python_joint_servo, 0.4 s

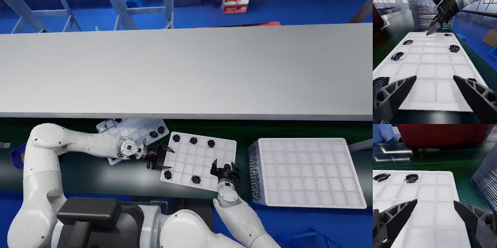R joints -2 24 -60 -127 68 -11 -29, 249 -379 38, 74 -9 -67, -12 -99 -1, 80. L joints 3 -63 51 -102 -62 -15 -8, 262 -80 40, -12 -81 -57, -99 14 0, 80. Camera 121 -234 973, 36 7 -93, 4 -100 -6
right.servo_j([-0.043, 0.421, -1.039, -2.222, 1.185, -0.196, -0.505])
right.gripper.move(0.080)
left.servo_j([0.048, -1.093, 0.886, -1.783, -1.089, -0.257, -0.140])
left.gripper.move(0.080)

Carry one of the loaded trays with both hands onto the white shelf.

left.servo_j([0.039, -1.101, 0.902, -1.783, -1.093, -0.270, -0.136])
